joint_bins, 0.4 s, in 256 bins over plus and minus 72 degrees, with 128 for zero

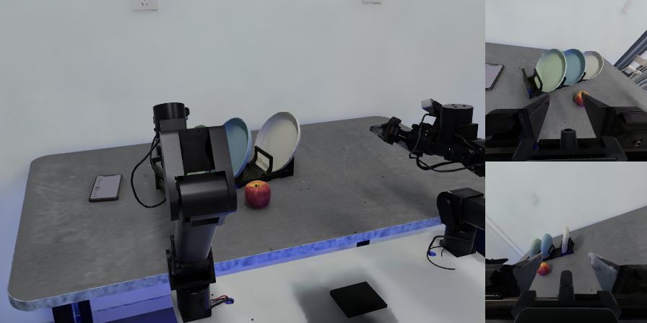R joints 0 8 15 -13 -20 24, 227 -240 207, 93 35 -13, 26 -86 -44, 90. L joints -3 50 32 -8 24 -7, 302 209 187, 78 -47 -42, -37 -88 30, 61. Camera -668 433 598, 87 -30 -40, -32 -95 0

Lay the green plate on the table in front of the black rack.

128 128 128 128 128 128 255 121 187 192 86 127 151 132
